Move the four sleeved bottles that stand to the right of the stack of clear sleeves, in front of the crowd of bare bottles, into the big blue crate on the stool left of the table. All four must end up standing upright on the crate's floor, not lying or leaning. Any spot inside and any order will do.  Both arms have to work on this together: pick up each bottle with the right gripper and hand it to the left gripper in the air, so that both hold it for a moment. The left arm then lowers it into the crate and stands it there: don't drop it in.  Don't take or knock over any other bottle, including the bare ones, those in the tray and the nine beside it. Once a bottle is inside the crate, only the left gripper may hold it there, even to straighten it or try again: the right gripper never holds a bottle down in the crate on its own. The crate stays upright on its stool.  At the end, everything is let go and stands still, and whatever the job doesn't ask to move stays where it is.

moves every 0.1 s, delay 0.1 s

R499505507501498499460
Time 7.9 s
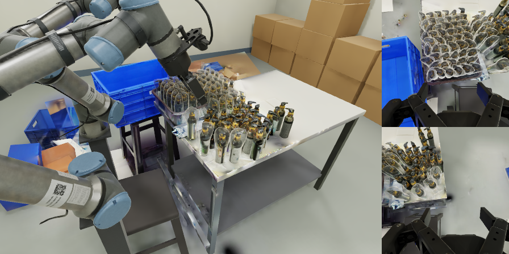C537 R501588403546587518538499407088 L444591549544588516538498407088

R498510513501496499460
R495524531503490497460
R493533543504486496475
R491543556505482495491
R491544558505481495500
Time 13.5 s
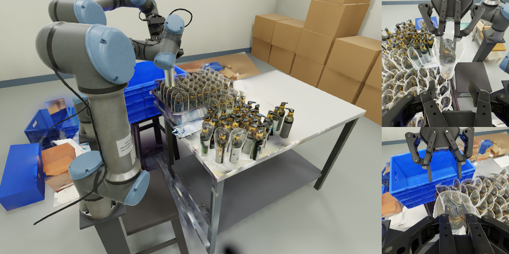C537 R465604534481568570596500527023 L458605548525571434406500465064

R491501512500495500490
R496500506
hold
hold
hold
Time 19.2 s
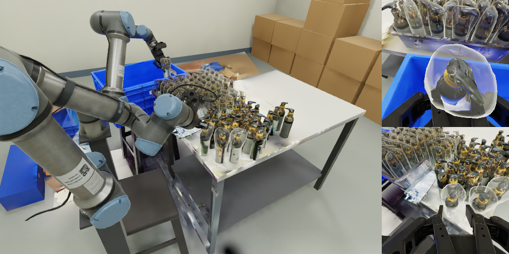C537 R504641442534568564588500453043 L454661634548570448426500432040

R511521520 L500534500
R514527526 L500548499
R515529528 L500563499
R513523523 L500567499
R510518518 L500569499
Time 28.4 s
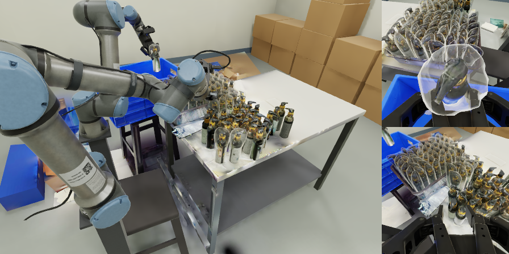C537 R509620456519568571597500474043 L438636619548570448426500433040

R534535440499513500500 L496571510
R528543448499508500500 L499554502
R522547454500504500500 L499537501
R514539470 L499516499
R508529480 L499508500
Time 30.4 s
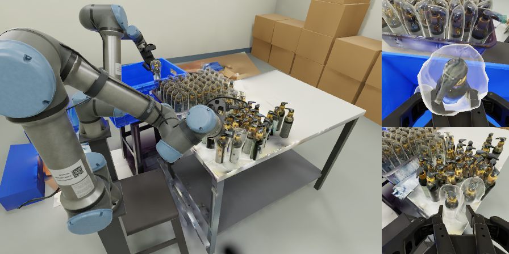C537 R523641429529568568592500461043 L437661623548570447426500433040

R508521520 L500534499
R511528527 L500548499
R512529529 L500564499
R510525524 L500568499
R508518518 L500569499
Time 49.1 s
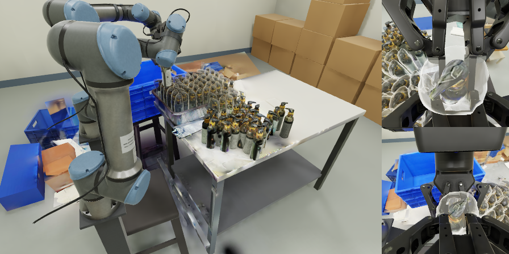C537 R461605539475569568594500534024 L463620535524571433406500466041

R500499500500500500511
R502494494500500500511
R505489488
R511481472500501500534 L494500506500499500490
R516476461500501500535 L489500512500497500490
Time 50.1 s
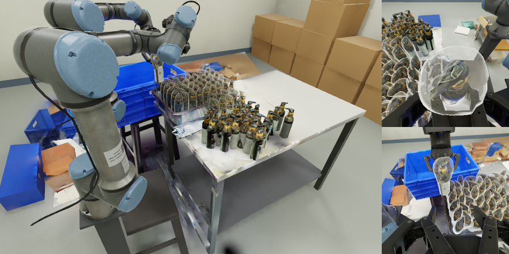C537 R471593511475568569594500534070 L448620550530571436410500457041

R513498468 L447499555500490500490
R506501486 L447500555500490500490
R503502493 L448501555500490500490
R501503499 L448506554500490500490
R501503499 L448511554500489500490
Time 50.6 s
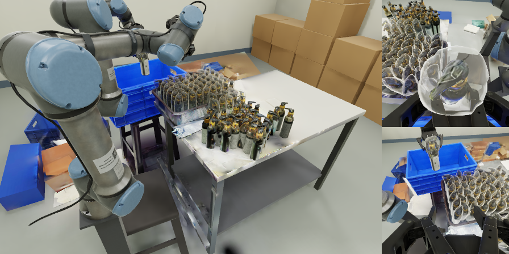C537 R475592501475568569594500534070 L425620576540571442417500444041

R501502499 L452525550500489500490
R501502499 L455536547500490500490
R501502499 L466554535499494500490
R501502499 L473564526
R501502499 L486573513
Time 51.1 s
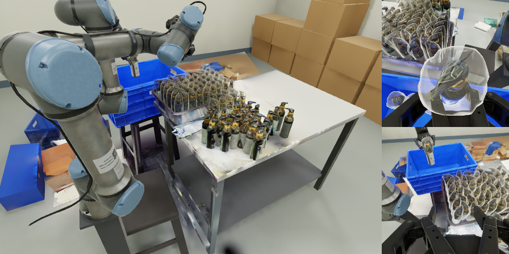C537 R475592501475568569594500534070 L405635596548571448426500433041

L491574507
L498576501
L499576500
L500576499
L500576499
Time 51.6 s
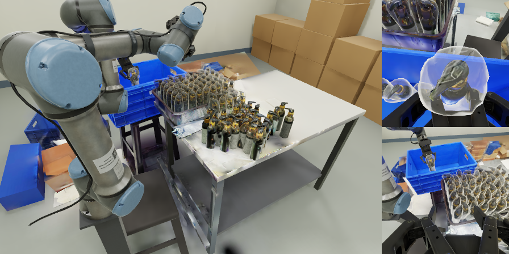C537 R476592501475568569594500534070 L402669599548571448426500433041

L500575499
L500575498
L500561498
L500549498
L500530499
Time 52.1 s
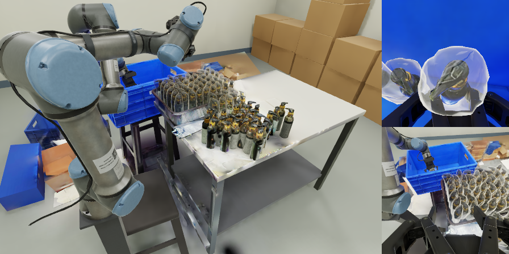C537 R476592501475568569594500534070 L402700599548571448426500433041

L500522499
L500512499
L500509499
L500504499500500500524
L500502499500500500524
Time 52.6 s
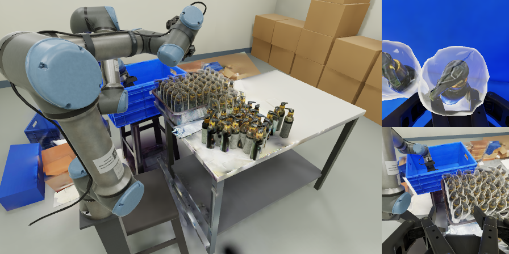C537 R476592501475568569594500534070 L402708599548571448426500433041

L500500499500500500524
L500500499500500500515
hold
hold
hold
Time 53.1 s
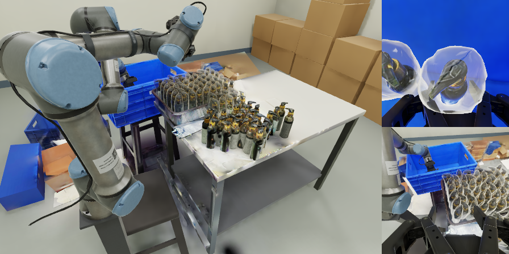C537 R476592501475568569594500534070 L402709599548571448426500433064

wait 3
L496494504
L492488508
L484475517
L480467522
L483451519
L489441512
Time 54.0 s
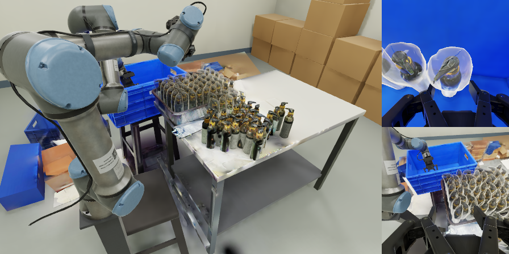C537 R476592501475568569594500534070 L397699605548571448426500433064

L496430505
L497426503
L499424501
L499423501
L500428501
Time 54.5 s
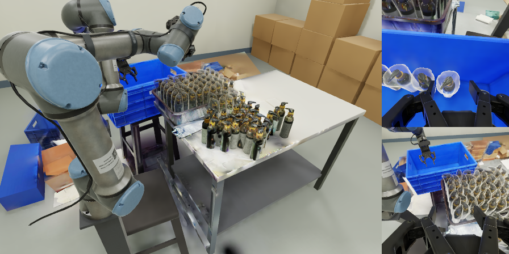C537 R476592501475568569594500534070 L395668607548571448426500433064

L500431500
L500451500
L500466500
L500486501
L500493501
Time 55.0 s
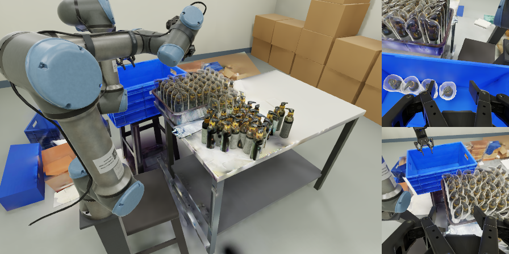C537 R476592501475568569594500534070 L395644607548571448426500433064

hold
hold
hold
hold
hold
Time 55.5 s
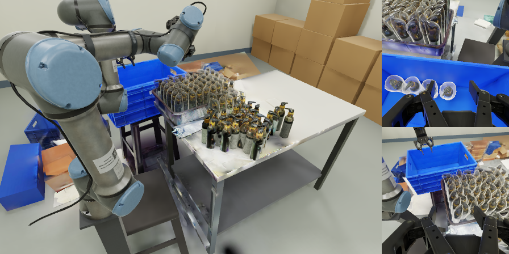C537 R476592501475568569594500534070 L395643607548571448426500433064

hold
hold
hold
hold
hold
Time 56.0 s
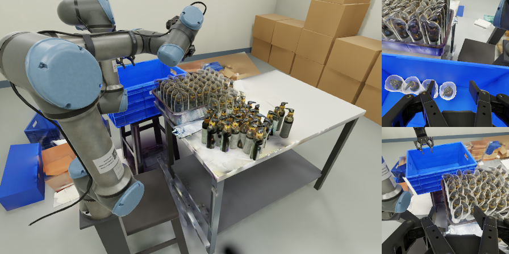C537 R476592501475568569594500534070 L395643607548571448426500433064

hold
hold
hold
hold
hold
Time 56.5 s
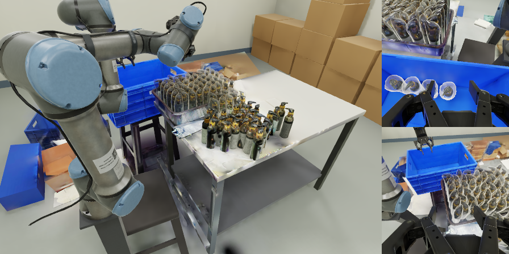C537 R476592501475568569594500534070 L395643607548571448426500433064

done
